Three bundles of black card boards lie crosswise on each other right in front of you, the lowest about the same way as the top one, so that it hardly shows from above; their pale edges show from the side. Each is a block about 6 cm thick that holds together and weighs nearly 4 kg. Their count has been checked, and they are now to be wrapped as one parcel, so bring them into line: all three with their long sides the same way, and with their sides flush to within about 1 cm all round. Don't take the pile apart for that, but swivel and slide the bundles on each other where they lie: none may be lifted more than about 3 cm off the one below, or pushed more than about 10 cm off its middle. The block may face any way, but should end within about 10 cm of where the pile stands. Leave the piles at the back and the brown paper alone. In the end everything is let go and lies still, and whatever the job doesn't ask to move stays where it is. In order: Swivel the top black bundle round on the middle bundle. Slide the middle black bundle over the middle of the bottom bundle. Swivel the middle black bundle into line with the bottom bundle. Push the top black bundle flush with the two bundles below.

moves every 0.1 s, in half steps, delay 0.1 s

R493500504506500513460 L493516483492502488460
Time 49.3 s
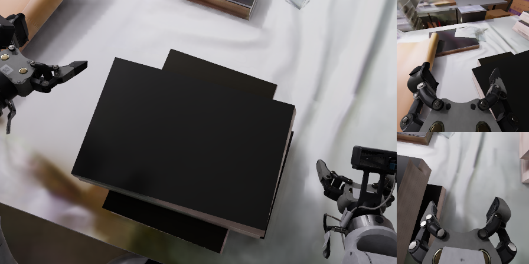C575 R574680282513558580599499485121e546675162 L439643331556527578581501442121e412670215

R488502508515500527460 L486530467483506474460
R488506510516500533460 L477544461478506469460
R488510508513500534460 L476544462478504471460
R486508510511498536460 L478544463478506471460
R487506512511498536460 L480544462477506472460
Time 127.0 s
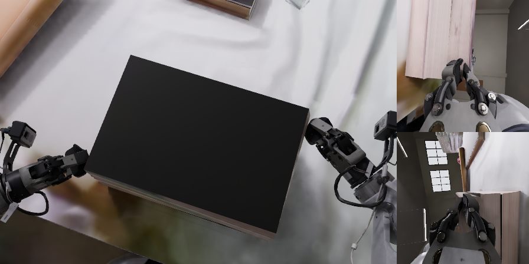C575 R555678304443513581508599490000e576664175 L443679286589511545510401504000e354607228

R482494497 L509498487
R482494497 L509498487
R482494497 L509498489
R482494497 L509498489
R482494497 L509498487
R482494497 L509498487
R482494497 L509498489
R482494497 L509498489
R482494497 L509498487
R482494497 L509498487
R507494483503500503500 L482498501499496498500
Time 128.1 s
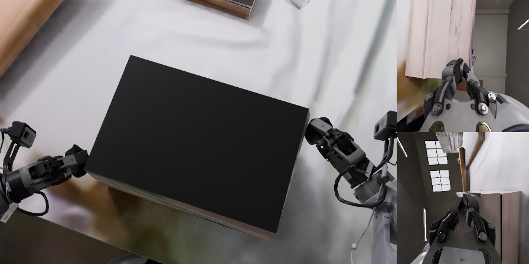C575 R555678304443513581508599490000e577664174 L443679286589511545510401504000e353606227

R530492468 L454498514499490498500
R537500470500502500500 L451504519499488503500
R542498468497510497540 L456500520499486503540e485516425
R537490463497512499540 L457490524498482501540e485528404
R534490462497512499540 L459480531501480497540
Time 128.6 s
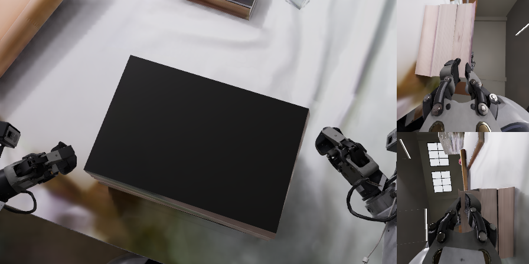C575 R562676296446512583507599490029e578663168 L433678289584512553509401507029e352606221

R522498476497508499540 L477484520502488499540
R514496479497506499540 L486492510500490500540e502520451
R512492479497508499540 L491490511500490500540e502524445
R512490479497508497540 L490484514504490499540
R509494482497506499535 L493486513504492499536
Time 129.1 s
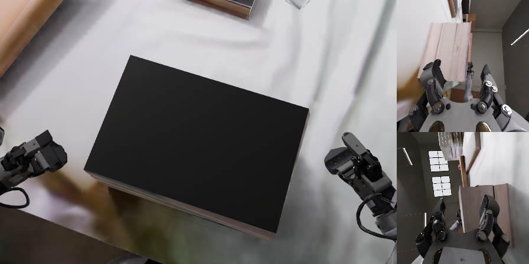C575 R566674291452515586508599487099e579662160 L429675293578511561508401507098e352610208

R510494484497506499521e492502481 L492492509500494500522
R509496487497506499508e490502482 L494494506500494500509e504512474
R507494489500506500500 L494492506e504514472
R507496489500506500500 L494490508502494499500
R507496489 L496492508
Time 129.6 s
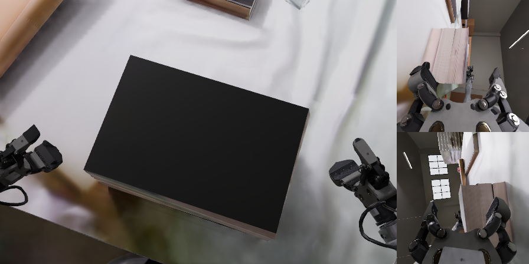C575 R568672288456516588508599486120e578662156 L428673295575511565508401507120e352612204

R505498494 L497496505
R503500497
hold
hold
R504502501
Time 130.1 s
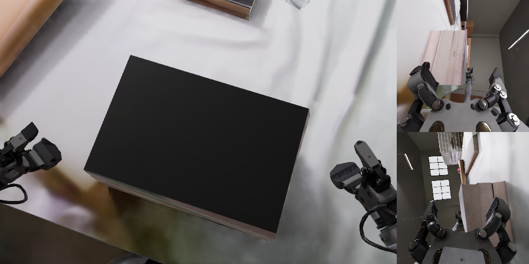C575 R568672287456516588508599486120e577661154 L427673295575510566508401507120e353612203

R504502501
hold
hold
hold
hold
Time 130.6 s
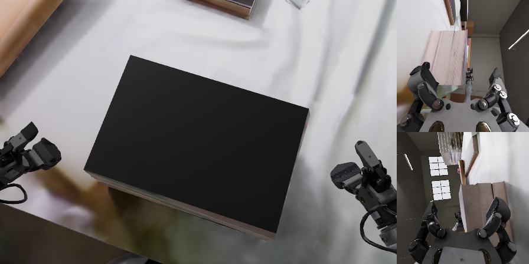C575 R568672287456516588508599486120e577661154 L427673295575511566508401507120e353612203

hold
hold
hold
hold
hold
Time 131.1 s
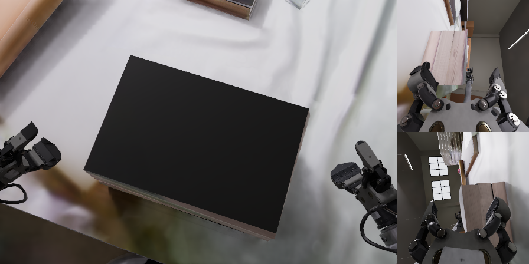C575 R568672287456516588508599486120e577661154 L427673295575511566508401507120e353612203

done
